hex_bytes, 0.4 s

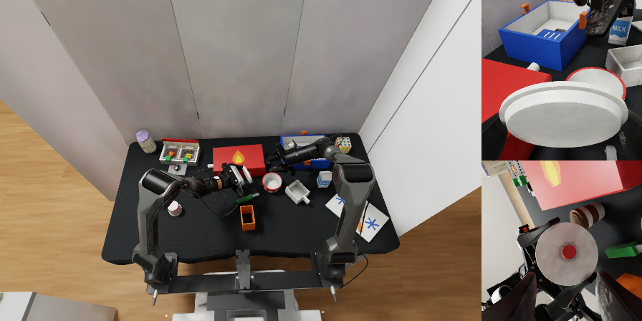R 95 880 561, -88 47 -3, 45 83 -33, 43. L 3 930 539, 81 37 45, 46 5 -88, 84. Camera 1042, -2 83 55, 100 3 0

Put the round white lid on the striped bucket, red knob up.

80080080080080080094C8487E788879A9347AD8F1
